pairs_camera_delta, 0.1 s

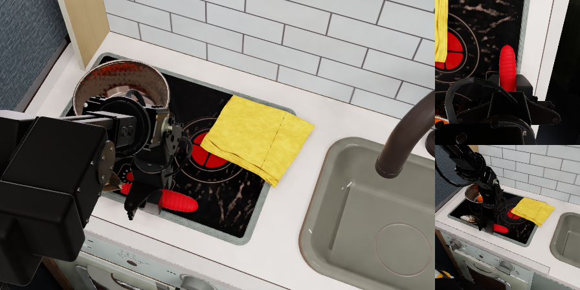R -72 57 657, 0 51 86, -28 82 -49, 19. Camera 610, 0 -52 -85

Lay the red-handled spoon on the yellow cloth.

position x=+0 y=-7 z=-13 grip=-19
